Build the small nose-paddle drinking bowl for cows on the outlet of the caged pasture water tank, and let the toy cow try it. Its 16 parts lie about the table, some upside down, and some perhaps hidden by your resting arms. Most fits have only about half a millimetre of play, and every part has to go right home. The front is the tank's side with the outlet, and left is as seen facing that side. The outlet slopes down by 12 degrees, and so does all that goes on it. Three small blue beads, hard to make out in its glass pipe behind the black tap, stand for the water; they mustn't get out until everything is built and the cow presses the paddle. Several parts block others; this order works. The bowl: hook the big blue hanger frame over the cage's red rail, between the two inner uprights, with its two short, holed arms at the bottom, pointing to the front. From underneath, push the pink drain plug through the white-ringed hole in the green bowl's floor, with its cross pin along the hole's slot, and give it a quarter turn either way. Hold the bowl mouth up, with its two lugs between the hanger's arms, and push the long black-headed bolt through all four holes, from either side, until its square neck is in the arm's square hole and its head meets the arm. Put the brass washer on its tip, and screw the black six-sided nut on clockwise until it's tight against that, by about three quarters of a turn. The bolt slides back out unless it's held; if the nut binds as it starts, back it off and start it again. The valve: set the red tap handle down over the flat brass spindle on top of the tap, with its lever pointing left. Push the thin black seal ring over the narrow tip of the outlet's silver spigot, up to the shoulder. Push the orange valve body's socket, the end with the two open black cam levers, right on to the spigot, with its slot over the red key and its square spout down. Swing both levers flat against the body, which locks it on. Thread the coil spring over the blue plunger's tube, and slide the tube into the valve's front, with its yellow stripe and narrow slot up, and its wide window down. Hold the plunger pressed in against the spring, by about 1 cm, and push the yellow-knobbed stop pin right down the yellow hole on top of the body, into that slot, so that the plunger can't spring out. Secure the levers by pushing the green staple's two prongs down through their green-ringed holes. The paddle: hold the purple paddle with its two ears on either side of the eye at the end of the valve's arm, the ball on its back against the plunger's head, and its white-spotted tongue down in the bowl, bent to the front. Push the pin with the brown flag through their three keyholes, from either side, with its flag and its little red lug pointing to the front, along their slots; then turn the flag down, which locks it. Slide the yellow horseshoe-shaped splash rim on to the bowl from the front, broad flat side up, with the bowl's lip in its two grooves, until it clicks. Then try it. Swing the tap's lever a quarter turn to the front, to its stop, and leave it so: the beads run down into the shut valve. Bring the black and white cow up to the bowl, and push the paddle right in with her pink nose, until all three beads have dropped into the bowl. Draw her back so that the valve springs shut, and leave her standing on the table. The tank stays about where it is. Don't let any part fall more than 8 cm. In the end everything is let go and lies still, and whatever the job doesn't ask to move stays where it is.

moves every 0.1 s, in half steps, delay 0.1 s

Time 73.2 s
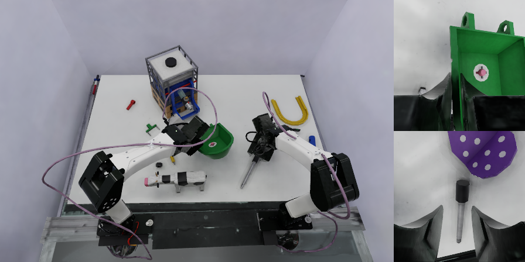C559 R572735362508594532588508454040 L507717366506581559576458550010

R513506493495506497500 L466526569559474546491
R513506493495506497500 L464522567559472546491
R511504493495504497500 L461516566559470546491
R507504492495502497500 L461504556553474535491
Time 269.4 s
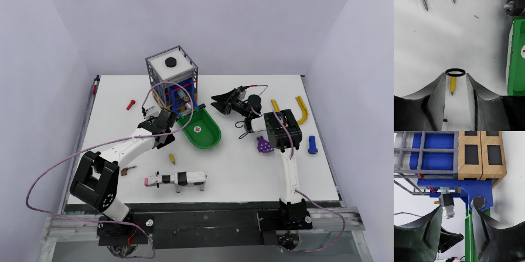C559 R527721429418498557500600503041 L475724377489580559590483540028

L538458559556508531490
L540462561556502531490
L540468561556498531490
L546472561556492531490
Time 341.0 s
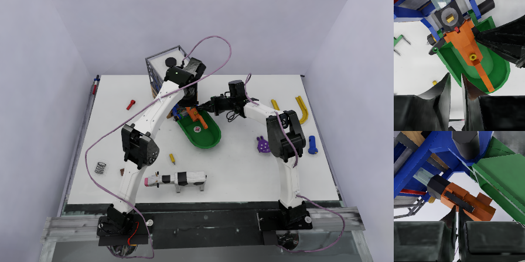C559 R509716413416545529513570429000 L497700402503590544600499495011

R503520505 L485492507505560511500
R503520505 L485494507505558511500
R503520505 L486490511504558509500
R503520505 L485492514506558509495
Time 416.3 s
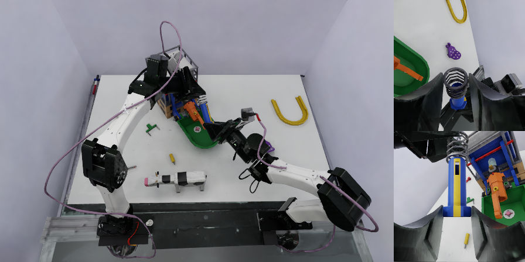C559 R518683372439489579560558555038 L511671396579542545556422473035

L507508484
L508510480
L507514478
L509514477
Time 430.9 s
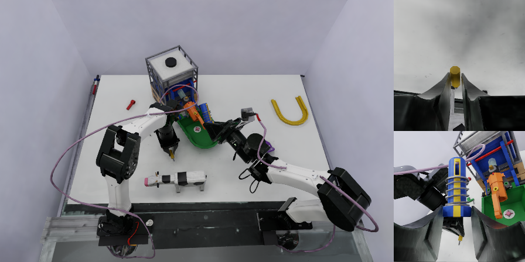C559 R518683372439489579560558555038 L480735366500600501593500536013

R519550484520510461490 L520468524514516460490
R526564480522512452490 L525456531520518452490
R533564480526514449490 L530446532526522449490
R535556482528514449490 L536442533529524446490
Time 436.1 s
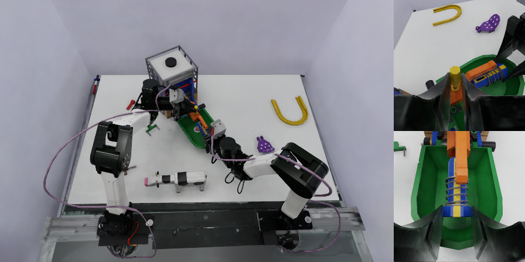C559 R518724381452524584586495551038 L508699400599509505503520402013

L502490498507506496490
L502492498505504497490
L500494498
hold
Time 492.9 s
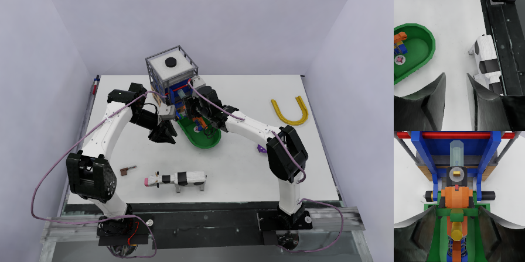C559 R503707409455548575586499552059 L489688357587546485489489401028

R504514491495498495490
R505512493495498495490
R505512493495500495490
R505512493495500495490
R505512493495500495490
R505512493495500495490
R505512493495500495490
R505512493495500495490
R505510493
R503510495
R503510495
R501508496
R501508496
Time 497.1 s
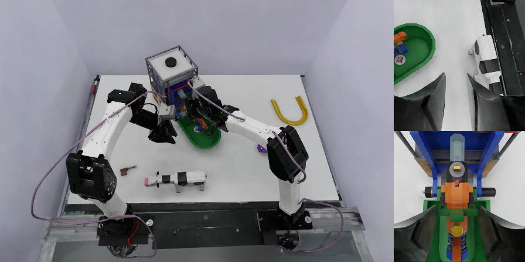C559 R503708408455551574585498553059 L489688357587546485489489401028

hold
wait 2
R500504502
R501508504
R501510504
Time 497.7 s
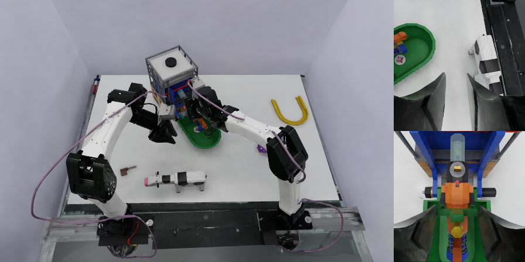C559 R503709408455551574585498553059 L489688357587546485489489401028

R501512504
R498512502
R498510502
R500510502
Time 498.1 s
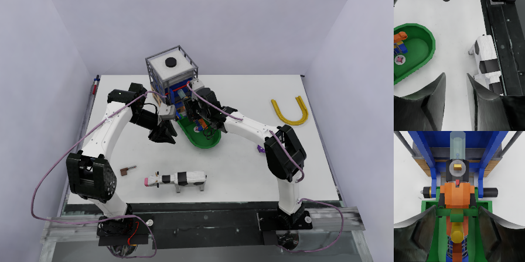C559 R503712408456551574585498553059 L489688357587546485489489401028

R500512502
R502518500498500500490
R503524497496500499490
R504524499
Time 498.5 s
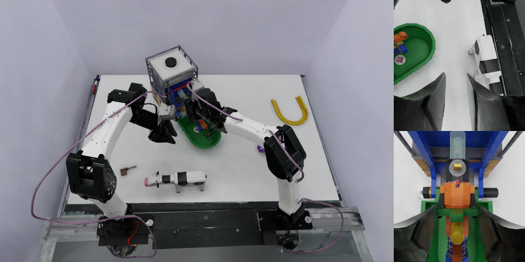C559 R503712408455550574585498553059 L489688357587546485489489401028

R504522499
R502522500
R502522500
R502522500
R502522500
R502522500
R502522500
R502522500
R502522500
R502522500
R502522500
R502522500
R500512498498500498490
R500502498500500500490
R500502498500500500522
R500502498500500500522
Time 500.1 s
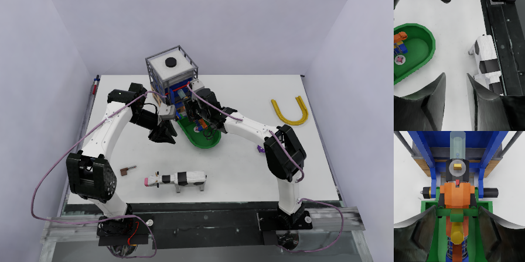C559 R503712408455550574585498553059 L489688357587546485489489401028

R500502500500500500520
R489468513510500508500
R475426528520500518500
R474420528521500520500
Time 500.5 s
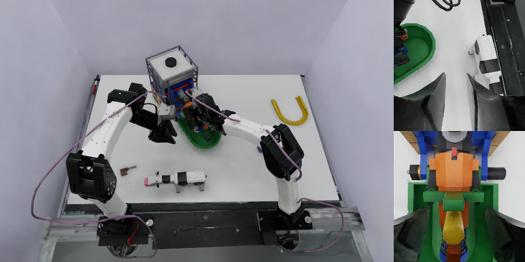C559 R506722404461562568585496553080 L489688357587546485489489401028

R474420528521500520500
R480416519521500520500
R486414509520500518500
R496414491518500516500
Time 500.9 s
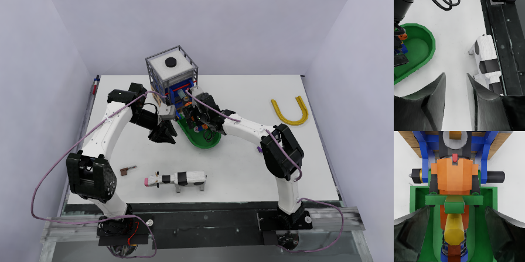C559 R505720405459559570585496553080 L489688357587546485489489401028

R509416475513500513500
R509438477510500510500
R505458487508502508500
R501482494505502505500
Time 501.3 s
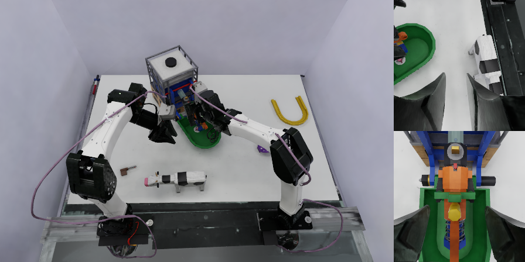C559 R506709403456553573585497553080 L489688357587546485489489401028

R501496496
R500494498
R500490498
R500488500
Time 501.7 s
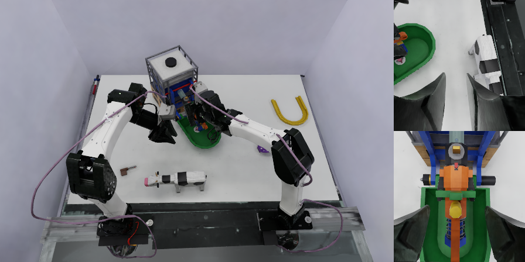C559 R507711403457554572585497553080 L489688357587546485489489401028

R498486500503502505500
R498482502503502505500
R498484502
R498492502
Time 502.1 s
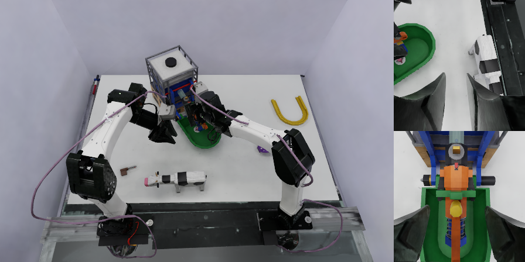C559 R507709403456552574585498552080 L489688357587546485489489401028

hold
hold
R500504500
R509502496491500506500 L475518497499494506500
R518498490482502512500 L449534493501488512500
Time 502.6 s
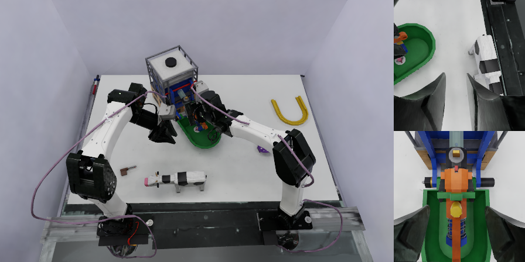C559 R506708403456551574585499552080 L489688357587546485489489401028

R525496484477502517500 L430548489500484518500
R532494479471502519500 L423550484503486522509
R538498475467504520500 L422546482507488523509
R535506472465502518500 L426548480505490523506
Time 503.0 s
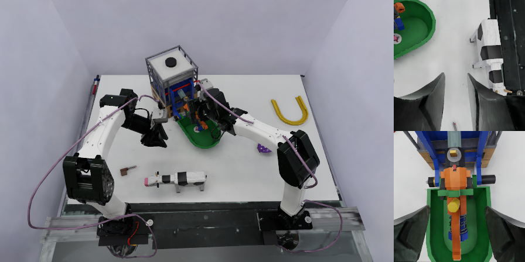C559 R509705402453552571587511549080 L478695357584553493500486401036

R533512466463502518500 L423552476504490526505
R535516464461502517500 L421552477504490526500
R535516464461502517500 L423550476503490524500
R541516462460504515500 L421552479506490525505
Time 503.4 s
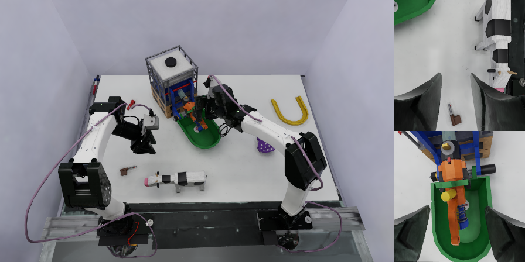C559 R514704399450556566586525544080 L466703355579562499510486401041

R545516461458504513500 L421552479506490525500
R547518461459504511500 L424552480506492525500
R560524458458506505500 L422552480506492525500
R572528453459504499500 L420554481506492527500
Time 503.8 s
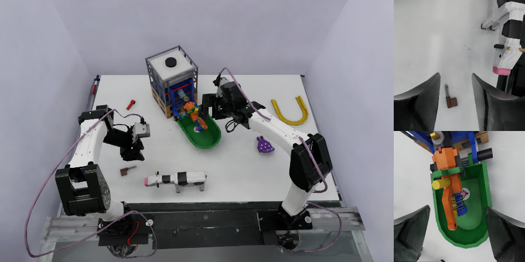C559 R520704397449562560586536536080 L455711352572570505519488402045

R577532452458504495500 L422552480504494528500
R585540450460502486500 L420552481504494528505
R590548451462498478500 L420552481504496528505
R590550451465496473500 L421552479504496528500
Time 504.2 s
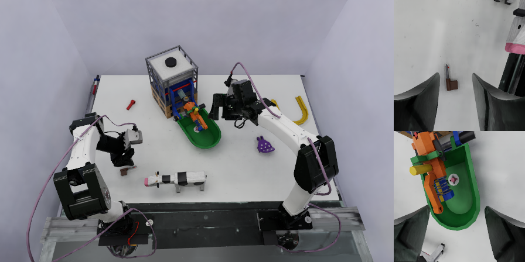C559 R532706393455572553589538525080 L443719351563577510526492404049

R592548453469490470500 L421554479505496530500
R593544457472488467500 L421556479505498532500
R588538462477486468500 L426552482505498530500
R590540464476486466500 L448554489505500523500
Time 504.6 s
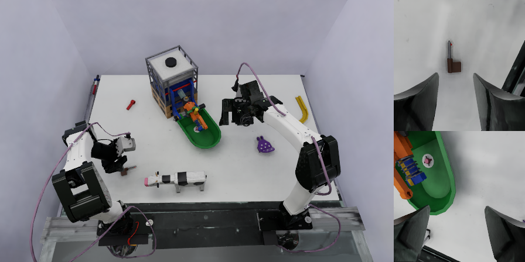C559 R544712388464583543593529523080 L431727348553584514532496405050

R593542467476486464500 L470556494504504518500
R588538470476486466500 L489552496503506512500
R590542472472486465500 L493534497502504508500
R592548471470486466500 L496520499
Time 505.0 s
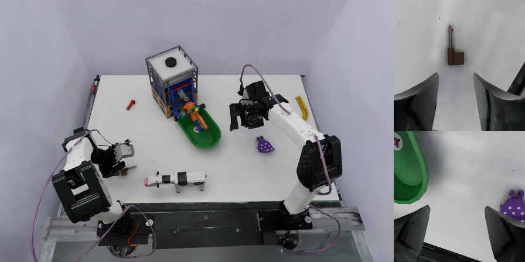C559 R555715386474589537595517525080 L428734347548587516532499405050

R586552471468486468500 L497512497
R593558465464486469500 L500510492
R595556465461486470500 L502510489494504501500
R591552466461486474500 L503510487494504501500
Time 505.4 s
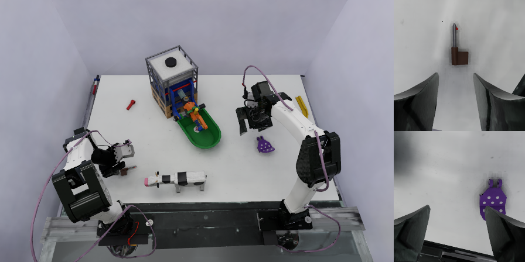C559 R567721384485595527596507528080 L427734348546587517532502405050

R589552466460488476500 L503508487494504499500
R580548464461488480500 L502506489
R570544466464488484500 L501502494
R560538466466490487500
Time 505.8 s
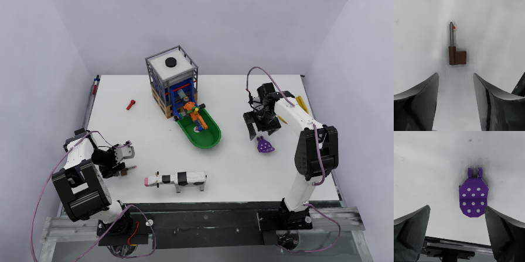C559 R578727382494599515595501530080 L427735347546587515531500405050

R546530469469490490500
R533530474476492493500
R523532476479494497500 L503500497
R518534478481496498500 L503498497
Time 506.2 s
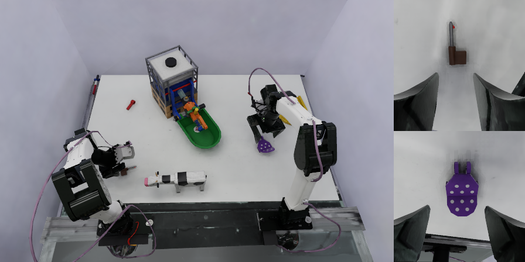C559 R583729381497600509595499532080 L427735347546587515530501405050

R517538476481496498500
R517542476481496498500
R517546474481498498500
R517546474481498498500
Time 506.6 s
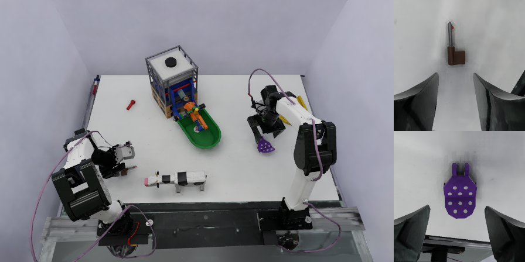C559 R583731381498600509594499533080 L428735347547587514530500405050

R517542474481498498500
R515534476481498498500
R515530476482498500500
R513528475482498500500
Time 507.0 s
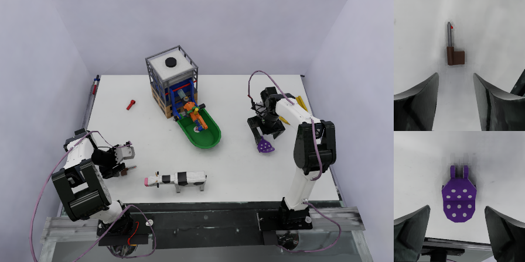C559 R584733381498600509594499533080 L428735347547587514530500405050

R513526475482498500500
R510526473482498500500
R508522474484498500500
R505514476486498501500
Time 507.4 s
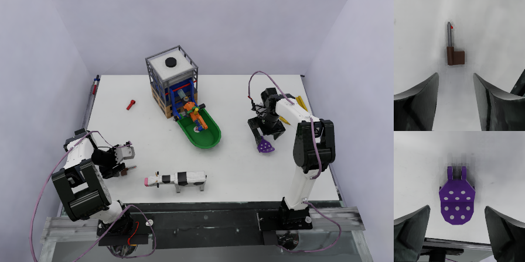C559 R585736380499600505594500533080 L428735347547587514530500405050

R502504483490498500500
R500500490
R499498494
R498496500
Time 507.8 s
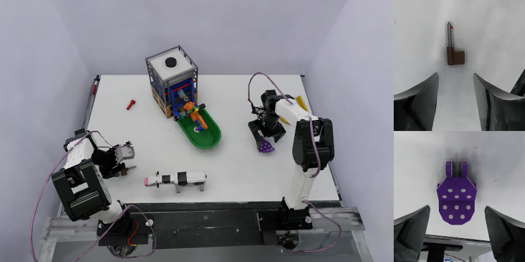C559 R586737377499600500594501534080 L428735347547587514530500405050

R497496505
R497496507
R497496507
R497496507
R497496507
R497496507
R497496507
R497496507
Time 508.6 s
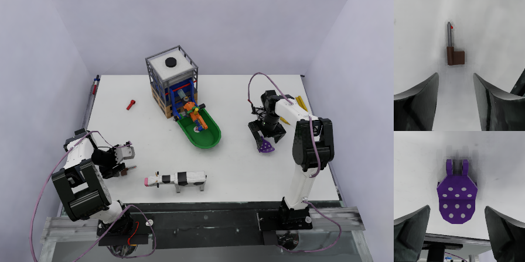C559 R586737378499600500594501534080 L428735347547587514530499405050

R499498504
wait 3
R498516498
R500528498
R499536496
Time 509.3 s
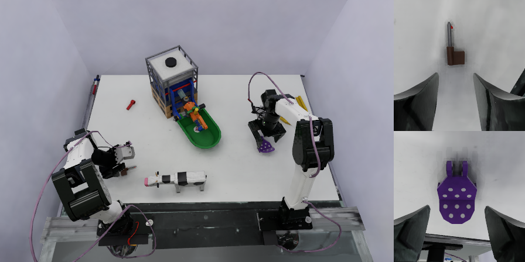C559 R586736378499600501594501534080 L428735347547587514530499405050

R499542494
R500544492
R500540492
R501532494
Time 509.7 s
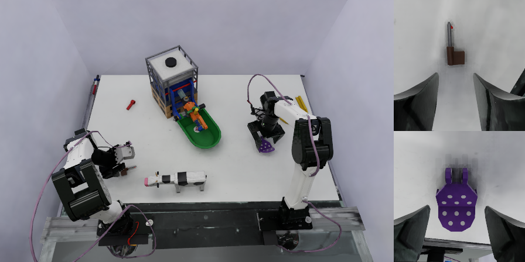C559 R586740378499600501594501534080 L428735347547587514530499405050

R500530492
R499530494
R500534492
R500532490
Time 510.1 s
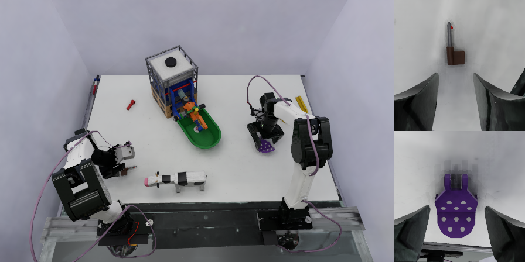C559 R586742379499600502594501534080 L428735347547587514530499405050

R500526490
R500520490
R500516490
R499516488
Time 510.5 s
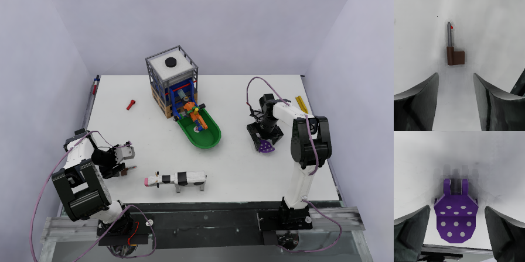C559 R586744379499600502594501534080 L428735347547587514530499405050

R499516488
R500514490
R499508494
R500504498
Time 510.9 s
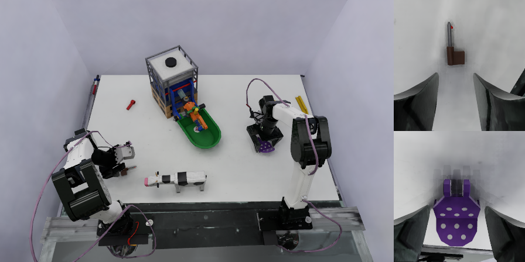C559 R586746378499600500594501534080 L428735347547587514530499405050

hold
hold
hold
R500500500500500502460
R500500500500500502460
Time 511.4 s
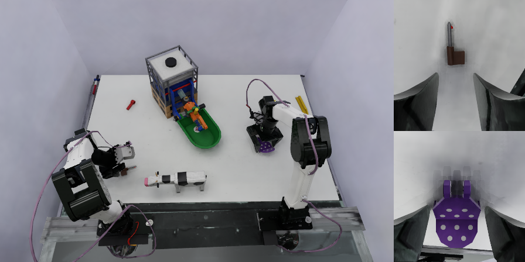C559 R586746378499600500594501534068 L428735347547587514530500405050

R500500500500500500460
R500500500500500502460
R500500500500500502460
R500500500500500502460
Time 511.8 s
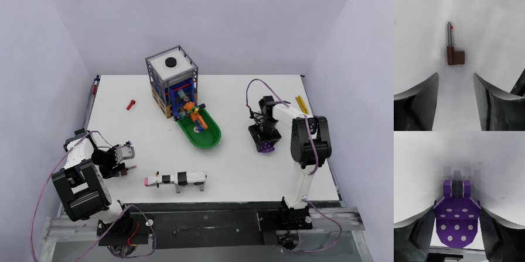C559 R586746378499600500594501534062 L428735347547587514530500405050

R500488500
R500478500
R500454498
R500432498
R500432502
R502438508
R504450507506500499490
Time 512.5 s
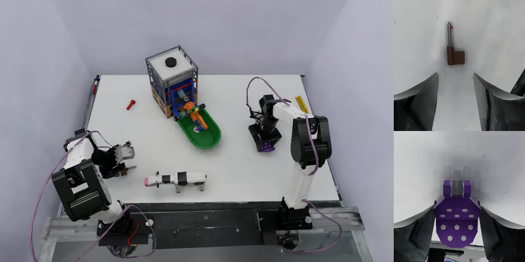C559 R585742377497600498594503534062 L428735347547587514530500405050

R503460505
R504462507506502499490
R505462511508502498490
R505466511508500498490
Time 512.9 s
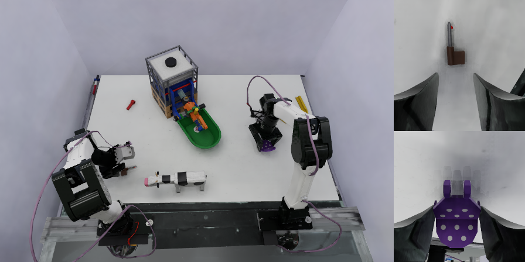C559 R585740377497600498594503534062 L428735347547587514530500405050

R504474509506500499490
R505490503
R506502499
R505506497
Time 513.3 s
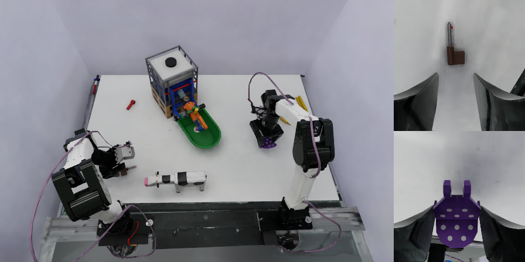C559 R585736378497600501594502534062 L428735347547587514530500405050

R504506499
R502506500
R502506498
R502506498
R502506498
R502506498
R502506498
R502506498
R498504498507512494490
R496502499516524490490
R492500502526534486490
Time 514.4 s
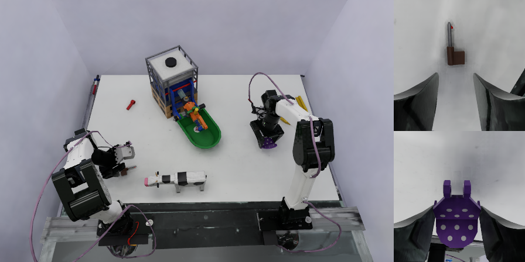C559 R586738377499600501595500531062 L428735347547587514530500405050

R486488511536540486490
R481480525544540488490
R482482529547542490490
R484486528547542492490
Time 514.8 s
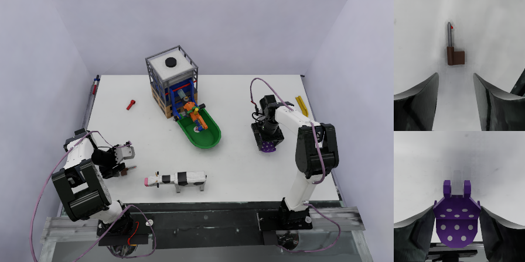C559 R585738375508599513599490513062 L428735347547587514530500405050

R486486530547544492490
R484486530550542493490
R485482532552540495490
R485482534554540494490
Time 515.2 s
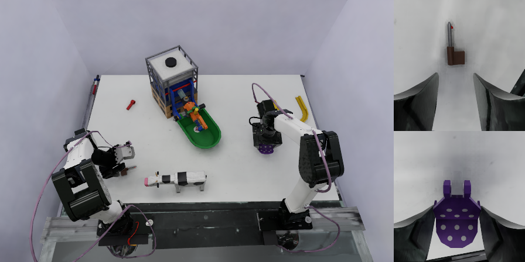C559 R584738375516595528599485493062 L428735347547587514530500405050

R485480536556538496490
R486480538560536495490
R485478536560536495490
R485476536562534494490
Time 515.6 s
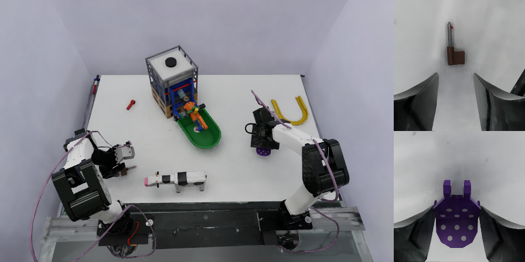C559 R583738375525587543596484476062 L428735347547587514530500405050

R486472540565532496490
R488474538567530495490
R488472538569530497490
R488474538571530497490
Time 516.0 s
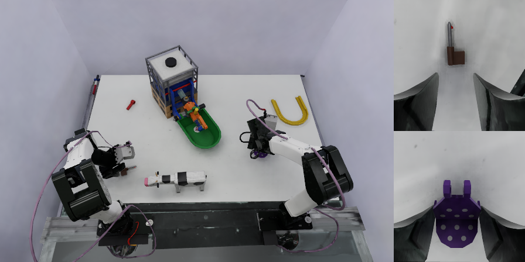C559 R581739375534574557592487462062 L428735347547587514530500405050

R488476538571528497490
R490484537557522500490
R491488535546518502490
R493496532531514503490
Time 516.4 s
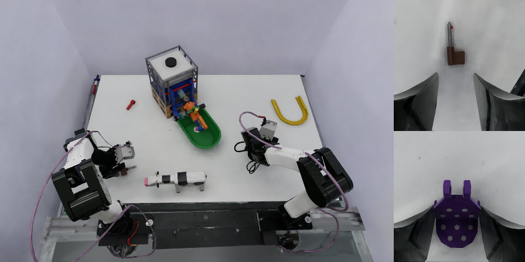C559 R580739377541560569588494453062 L428735347547587514530500405050

R495504524523510501490
R493508516516506500490
R493510514515504501490
R492510512513504501490
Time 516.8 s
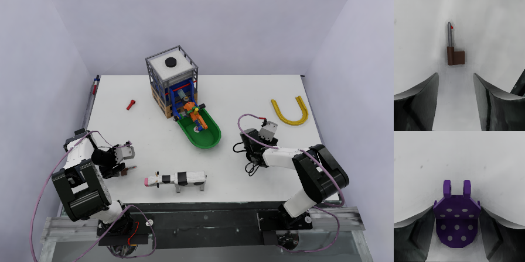C559 R580741379543556571587496450062 L428735347547587514530500405050

R492512512513502501490
R494506510512502499490
R493504508510502500490
R495504505506502499490
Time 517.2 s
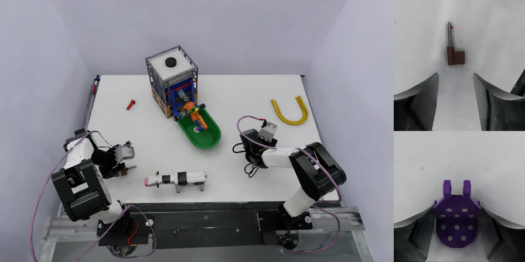C559 R580742380543554572586499449062 L428735347547587514530500405050

R495504503
R495504503
R494504501
R494502501
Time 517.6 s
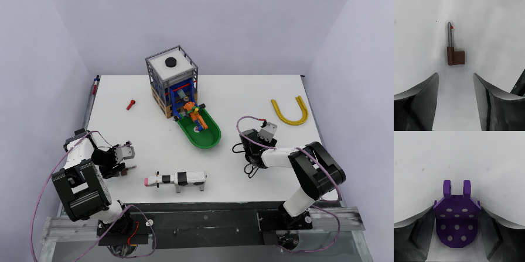C559 R580742380544553572586499449062 L428735347547587514530500405050

R496502501
R496504499
R496504499
R498504498
